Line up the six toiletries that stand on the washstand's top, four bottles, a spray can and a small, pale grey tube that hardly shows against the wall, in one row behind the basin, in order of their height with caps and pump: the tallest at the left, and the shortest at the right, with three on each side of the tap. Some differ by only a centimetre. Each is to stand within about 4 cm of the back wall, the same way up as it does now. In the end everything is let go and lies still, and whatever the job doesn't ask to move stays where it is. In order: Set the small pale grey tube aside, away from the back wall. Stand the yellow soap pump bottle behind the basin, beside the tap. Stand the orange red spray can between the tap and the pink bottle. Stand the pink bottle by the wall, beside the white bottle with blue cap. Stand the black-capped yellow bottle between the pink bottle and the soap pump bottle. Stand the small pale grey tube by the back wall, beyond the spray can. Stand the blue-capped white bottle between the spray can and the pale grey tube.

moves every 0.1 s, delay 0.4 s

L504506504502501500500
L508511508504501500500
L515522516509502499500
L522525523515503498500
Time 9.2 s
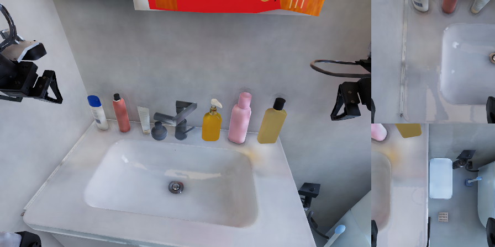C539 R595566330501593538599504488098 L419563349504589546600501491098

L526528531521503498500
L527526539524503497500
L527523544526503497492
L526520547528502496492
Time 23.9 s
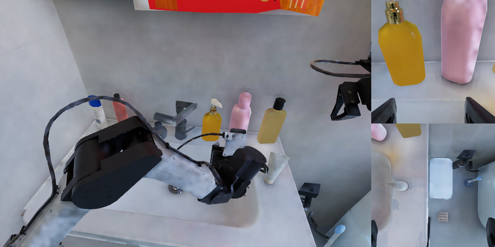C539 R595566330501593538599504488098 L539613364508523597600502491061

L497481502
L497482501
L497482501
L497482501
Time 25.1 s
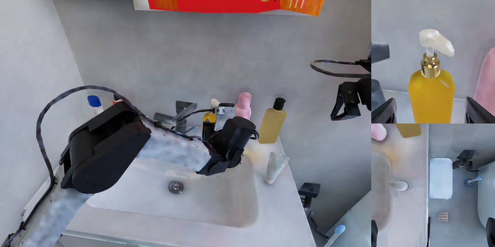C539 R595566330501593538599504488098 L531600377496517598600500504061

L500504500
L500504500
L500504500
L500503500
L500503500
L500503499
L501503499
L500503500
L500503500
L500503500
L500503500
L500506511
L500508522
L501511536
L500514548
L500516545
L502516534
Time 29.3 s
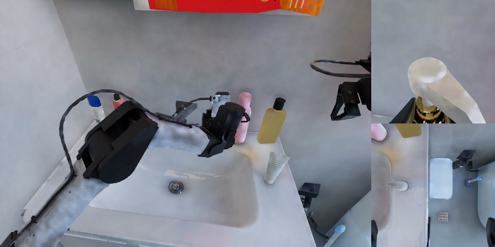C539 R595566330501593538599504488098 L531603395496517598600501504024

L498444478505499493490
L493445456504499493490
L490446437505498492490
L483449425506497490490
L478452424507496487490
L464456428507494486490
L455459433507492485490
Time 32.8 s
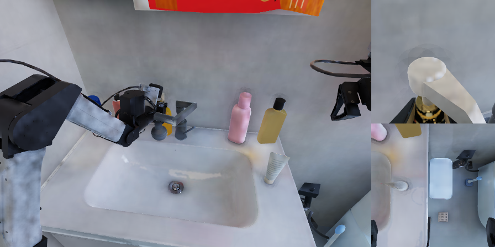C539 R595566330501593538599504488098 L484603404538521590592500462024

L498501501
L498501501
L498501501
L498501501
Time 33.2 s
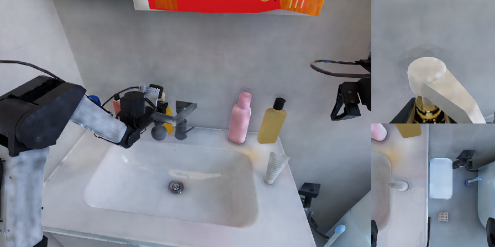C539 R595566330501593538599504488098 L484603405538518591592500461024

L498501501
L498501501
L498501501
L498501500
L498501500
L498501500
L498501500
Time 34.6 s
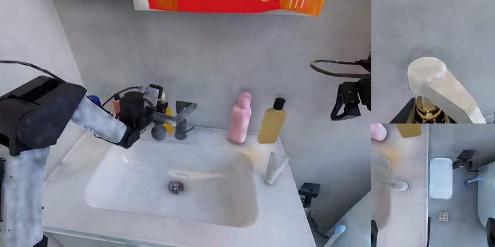C539 R595566330501593538599504488098 L484604405539517591592501461028

L503496498
L501495494
L499493490
L493489480
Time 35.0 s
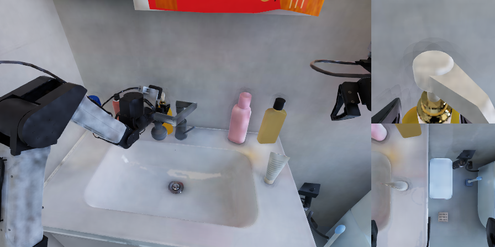C539 R595566330501593538599504488098 L483605405538518591592501461052

L488483471
L481481466503498498500
L477476468505496497500
L466478478508489496509
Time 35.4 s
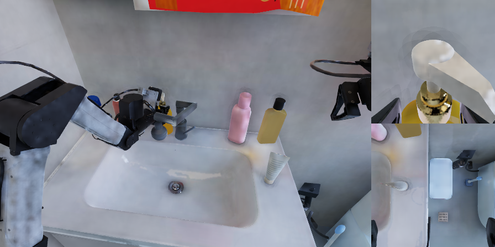C539 R595566330501593538599504488098 L482606403538520590592501461052

L457483488510482496509
L445491498511475496518
L435496504511470495514
L432500508512468495516
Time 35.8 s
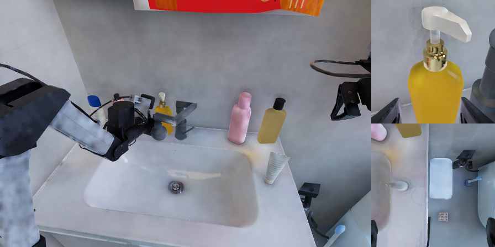C539 R595566330501593538599504488098 L477608392536524590593501462054

L432507508511467496509
L444506506509472496506
L454499505509477496500
L471491503509485496500
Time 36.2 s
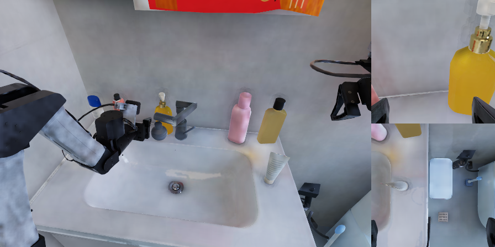C539 R595566330501593538599504488098 L462609390516519597598503483075

L483489502507491496500
L492490501505495497500
L495492501504497497500
L496494501503498498500
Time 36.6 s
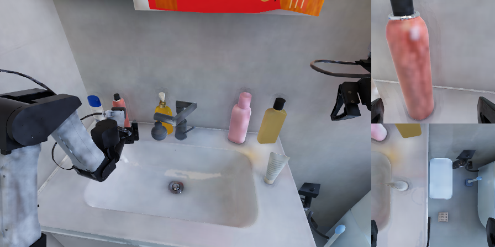C539 R595566330501593538599504488098 L445615392489513599599504510083

L497494501503498498500
L497496501502498498500
L498497501
L499499501
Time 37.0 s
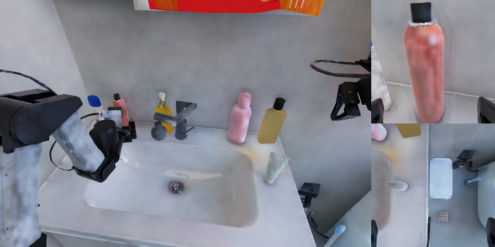C539 R595566330501593538599504488098 L444614392487511598599503513083

hold
hold
hold
hold
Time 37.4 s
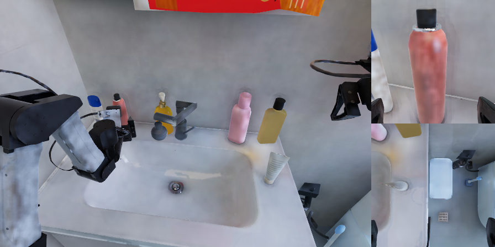C539 R595566330501593538599504488098 L443612392485510598599501515083

L499502509
L498504516
L496507530
L496510539
L497511540498503501500
L500512536497504501500
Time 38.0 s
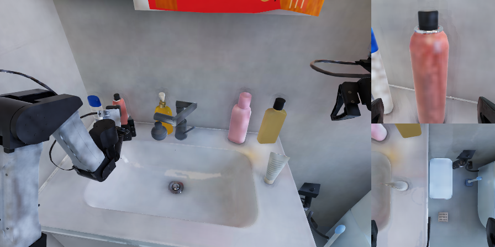C539 R595566330501593538599504488098 L442612394484509598599500516083

L503513524496504502500
L505512518496504502500
L506511510495504502500
L505510507496504502500
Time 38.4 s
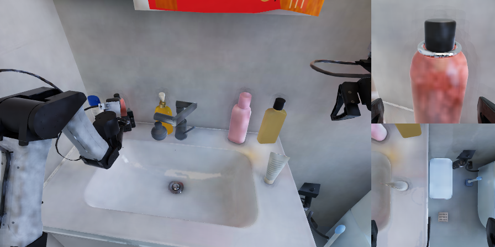C539 R595566330501593538599504488098 L439612406481505598598498519083

L505509504496503502500
L505508502497503502500
L505508501497503502500
L505508501497503501500
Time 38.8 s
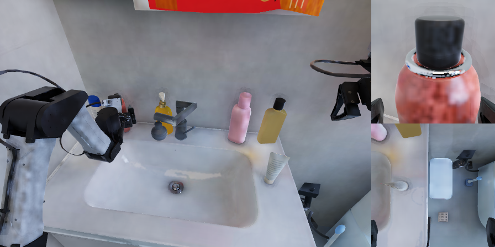C539 R595566330501593538599504488098 L438613412482506598598498518083

L505508501497503501500
L504507501497502501500
L503504501
L502501500
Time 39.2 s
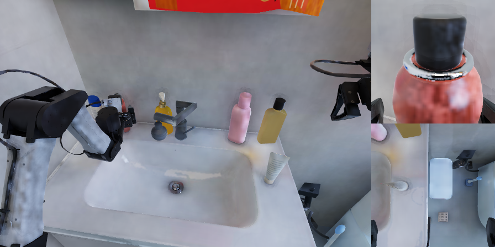C539 R595566330501593538599504488098 L438613412482506598598498518083

hold
hold
hold
hold
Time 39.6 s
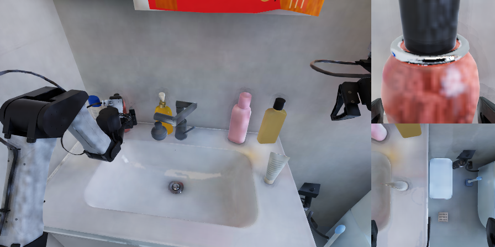C539 R595566330501593538599504488098 L439615413484509598599499516083

L500499500500500501460
L500499500500500500460
L500499500500500500470
L500499500501500500489
L499499500501500500490
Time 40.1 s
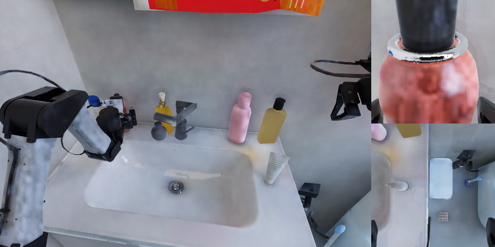C539 R595566330501593538599504488098 L439616413484509598599500516074

L499499500501500500490
L500481500504500499490
L501462500507500499490
L504454488506499499490
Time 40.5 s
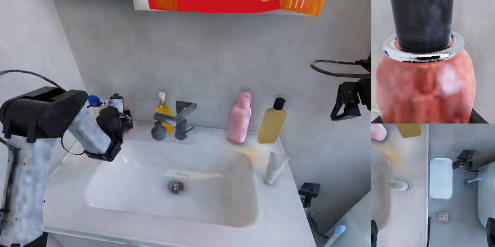C539 R595566330501593538599504488098 L439616413485509598599500515045

L507447475506499498490
L513449453507498497490
L520458438508498497490
L524472427507497497490
L522478424507495496490
L520478425508494494490
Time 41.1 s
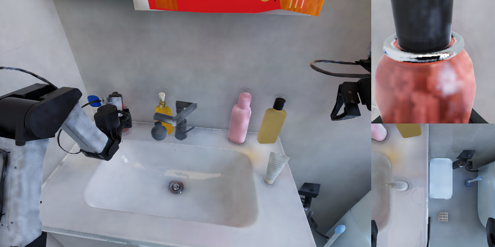C539 R595566330501593538599504488098 L440611408485511598599501515045

L519475426510492492490
L520475428510492491490
L520479430509491491490
L522483433508491491490
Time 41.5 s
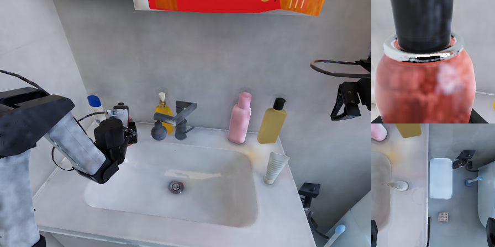C539 R595566330501593538599504488098 L452610384488515598599506511045

L523487436507490491490
L528490443505491491490
L531493450504491492490
L540492467503492493490
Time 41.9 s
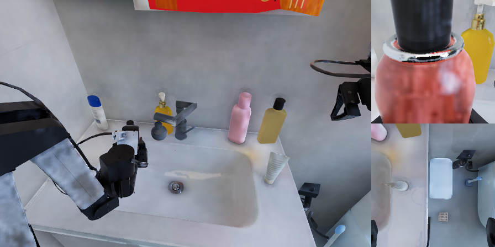C539 R595566330501593538599504488098 L465609360492513599600506508045

L548492480503493494490
L553497501502496498490
L556501516501498501490
L554498534501500501490
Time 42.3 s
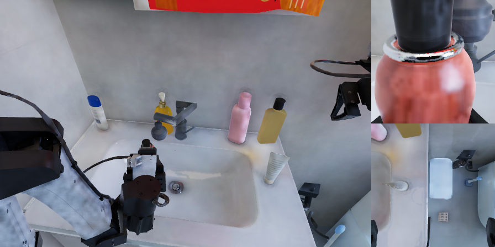C539 R595566330501593538599504488098 L482608341495510599600501505045

L554492547501502500490
L549487559501504500490
L547487564501505501490
L542488568501506502490
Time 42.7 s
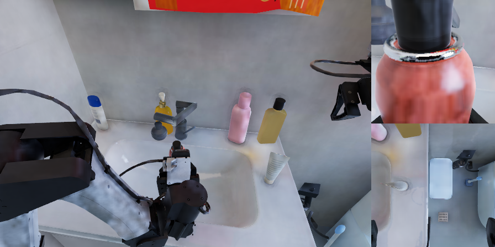C539 R595566330501593538599504488098 L503607340496508600600496504045

L540489569501507502490
L534491571501508503490
L531492572501507503490
L525497568500507503490
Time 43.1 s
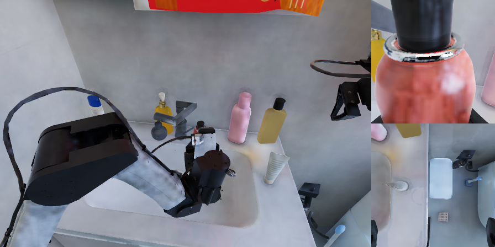C539 R595566330501593538599504488098 L518604360497507600600494503045

L520501564500506502490
L514512549500505502490
L511521537500504502490
L507525520499503502490
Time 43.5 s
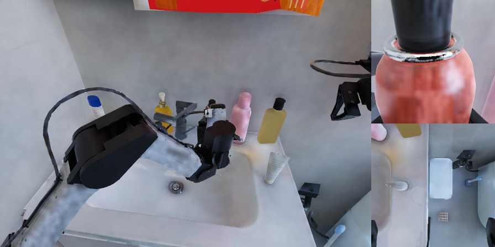C539 R595566330501593538599504488098 L529601387501505600600494500045

L506522509499503501490
L504513503500502501490
L503505502501501499490
L502500501501501499490
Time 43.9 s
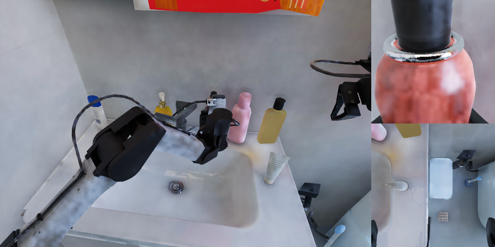C539 R595566330501593538599504488098 L531609401503507600600498497045

L502501501
L502501501
L502501501
L502501501
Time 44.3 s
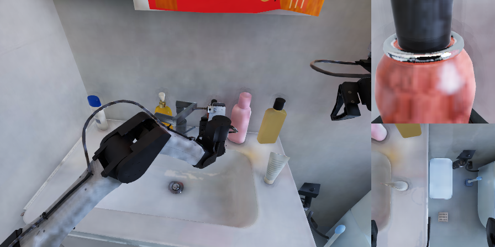C539 R595566330501593538599504488098 L532615401504509599600501496045

L502501500
L502501500
hold
hold
hold
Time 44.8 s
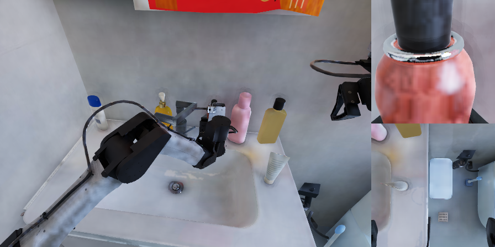C539 R595566330501593538599504488098 L532615401504509600600500496045

hold
hold
L500501500499500501521
L500501500499500501521
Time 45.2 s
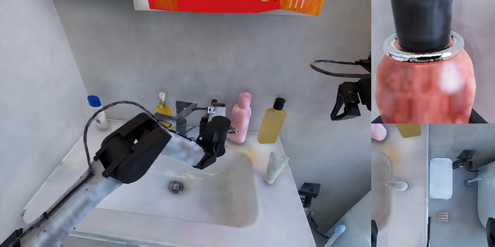C539 R595566330501593538599504488098 L532615401505508600600500495045

L500501500499500501515
hold
hold
hold
L499500496
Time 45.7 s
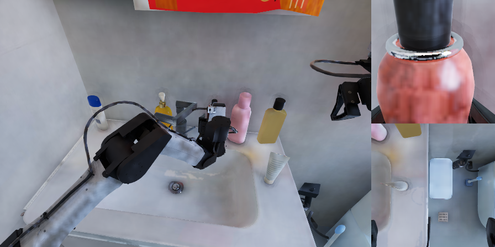C539 R595566330501593538599504488098 L532615401505508600600500495064

L499498491501500500500
L497497481
L496496471
L499488461
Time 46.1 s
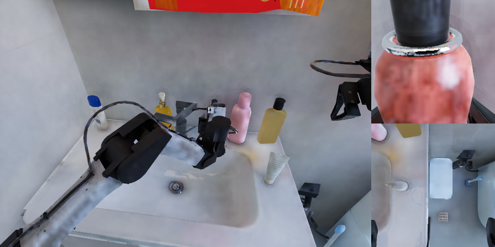C539 R595566330501593538599504488098 L532616401505509599600500495064

L501471456504499495500
L509453461506500492506
L514447467506500491506
L522448475505502492518
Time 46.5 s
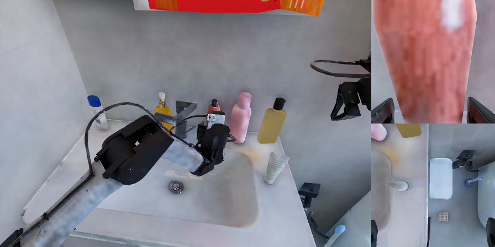C539 R595566330501593538599504488098 L531624396506513599600505493064

L526453479503503493515
L532456482502505495520
L536454484502507496513
L531457486502506496509
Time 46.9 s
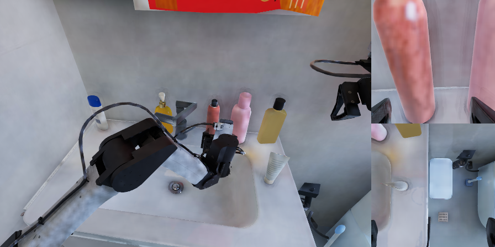C539 R595566330501593538599504488098 L537619383511511599599505489073

L526464488501506497500
L514474492500504498500
L506480496
L501483498
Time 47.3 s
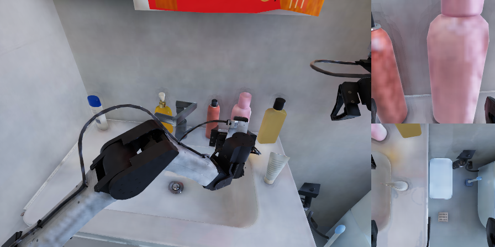C539 R595566330501593538599504488098 L548611377517509598598502483096

L500481499
L500479499502500497500
L500479499502500496500
L500479499502500496500
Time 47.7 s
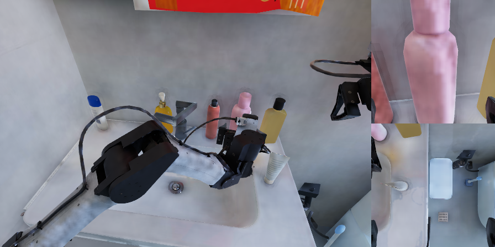C539 R595566330501593538599504488098 L553609375521510597598503479097

L500480499502500496500
L500484499501500497500
L500492499
hold
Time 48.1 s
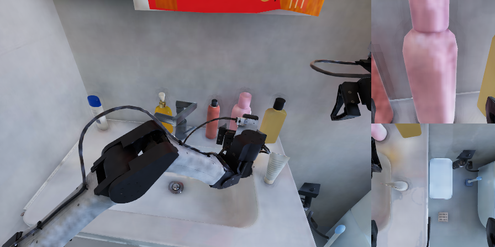C539 R595566330501593538599504488098 L553608375521511597598503479097

L500505500
L500505500
L500505499
L500505499
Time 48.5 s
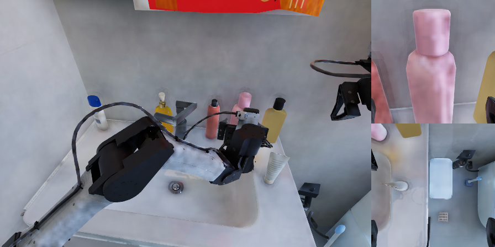C539 R595566330501593538599504488098 L553602375521508597598500479097

L500505500
L500505500
L500505500
L500505500
L500505500
L500505500
L500504500
L500504500
L500504500
L500504500
L502505507
L504505515
L507508531
L510514542
L507518548
L504519546499499504500
L504516534499500504500
L505512522499501504500
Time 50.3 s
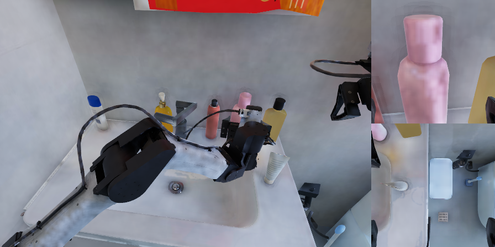C539 R595566330501593538599504488098 L556601378522507597597498478097

L504510513499502504500
L502510509499502504500
L501510506499501504500
L501510505499501504500
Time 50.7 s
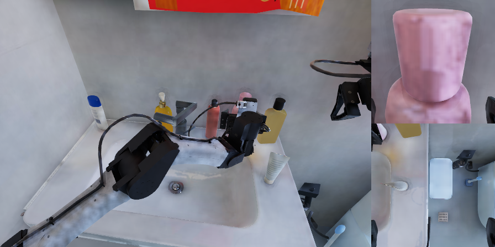C539 R595566330501593538599504488098 L557604393520507598598497480097

L500510505500500503500
L499509505
L499509505
L499508505
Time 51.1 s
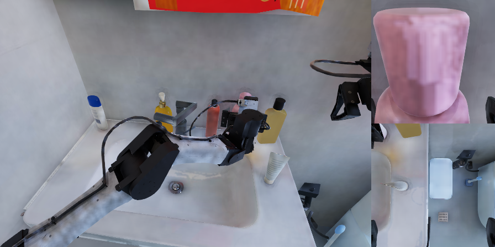C539 R595566330501593538599504488098 L558604393522508597598498479097

L498506504
L498503504
L498500503
L499498502
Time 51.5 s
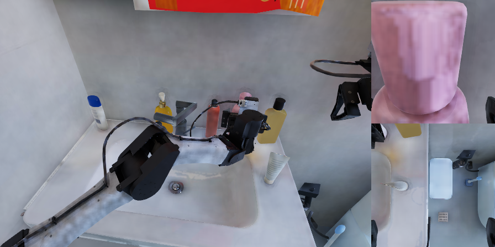C539 R595566330501593538599504488098 L558605393522508597598499478097

hold
hold
hold
hold
